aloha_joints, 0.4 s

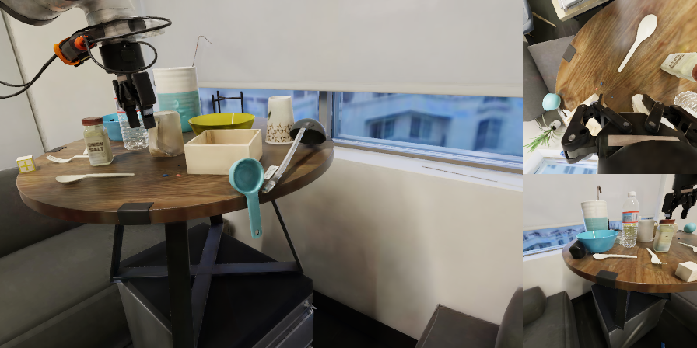R joints -7 -18 6 -136 -7 119 18, 452 -31 89, 2 -13 -99, 26 96 -12, 89. Camera 62 -610 226, 76 55 -36, 57 -82 -5
[-0.120, -0.315, 0.109, -2.375, -0.123, 2.083, 0.319, 1.00]

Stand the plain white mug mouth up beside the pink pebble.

[-0.111, 0.076, 0.097, -1.779, 0.002, 1.587, 0.258, 1.00]
